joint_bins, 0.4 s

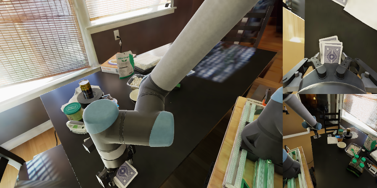R joints -150 -65 120 -146 -90 31, 370 369 58, 0 0 -100, -2 -100 0, 77. Camera 162 471 555, 51 -60 -62, -79 -60 -7

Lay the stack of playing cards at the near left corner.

129 140 128 116 128 130 111
